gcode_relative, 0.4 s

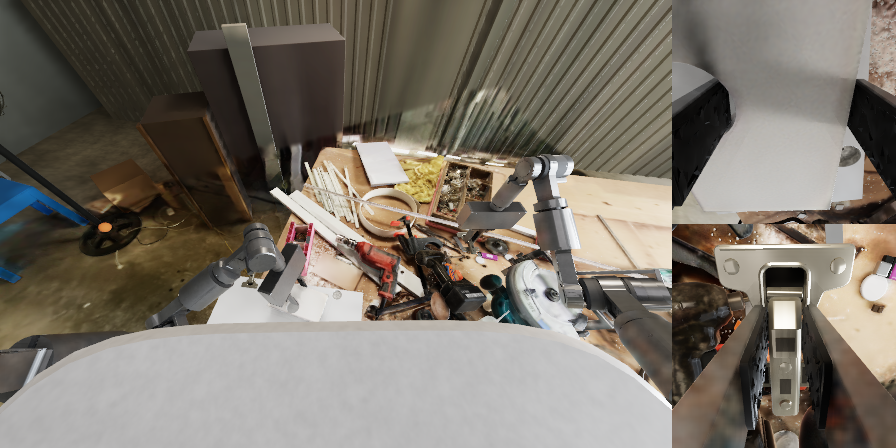R 518 -489 153, 0 0 -100, -1 -100 0, 16. L 351 118 88, -8 -20 -98, 93 -37 0, 57. Base. Camera 62 1 833, 61 -1 -79, -1 -100 0

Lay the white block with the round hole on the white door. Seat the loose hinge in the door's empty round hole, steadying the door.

T1 G91 G1 X-20.7 Y77.9 Z10.8 A0.1 B0.3 C33.2 S0.0
T2 G91 G1 X-10.5 Y104.6 Z-5.9 A0.9 B-0.3 C10.8 S15.8
M100 (base) 0.1 0.0 0.1
